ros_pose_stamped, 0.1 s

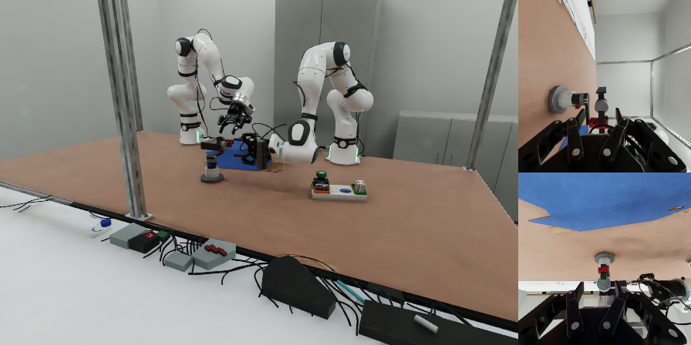R 388 9 194, 74 3 -67, -5 100 0, 68. L 557 156 171, 8 -100 1, -2 0 100, 68. Camera 1665 804 487, -85 -41 -32, -43 90 0
right_pose: {position: {x: 0.3875, y: 0.0089, z: 0.1940}, orientation: {x: -0.023, y: 0.915, z: 0.009, w: 0.404}}
right_gripper: {position: 0.0681}
left_pose: {position: {x: 0.5570, y: 0.1560, z: 0.1711}, orientation: {x: 0.705, y: 0.024, z: 0.036, w: 0.708}}
left_gripper: {position: 0.0678}

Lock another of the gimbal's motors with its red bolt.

right_pose: {position: {x: 0.4007, y: 0.0162, z: 0.1785}, orientation: {x: -0.033, y: 0.913, z: 0.015, w: 0.406}}
right_gripper: {position: 0.0678}
left_pose: {position: {x: 0.5532, y: 0.1572, z: 0.1711}, orientation: {x: 0.706, y: 0.025, z: 0.028, w: 0.707}}
